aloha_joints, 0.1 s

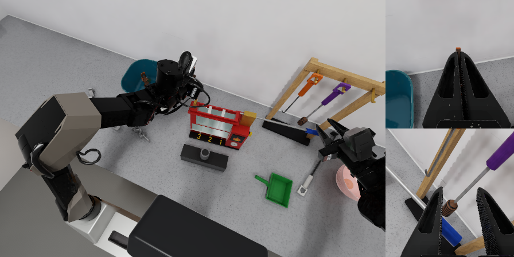R joints -2 104 -64 -31 38 -37, 492 -241 263, 74 63 -24, 66 -63 41, 33. L joints -27 106 -73 -21 23 3, 502 182 277, 96 0 -28, -6 -98 -21, 4. Camera 128 4 727, 38 18 -91, 42 -91 0
[-0.463, 1.847, -1.270, -0.372, 0.402, 0.055, 0.04, -0.036, 1.823, -1.117, -0.547, 0.667, -0.653, 0.33]

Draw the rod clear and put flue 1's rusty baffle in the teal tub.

[-0.361, 1.839, -1.218, -0.413, 0.305, 0.091, 0.00, 0.043, 1.816, -1.052, -0.682, 0.517, -0.482, 0.34]
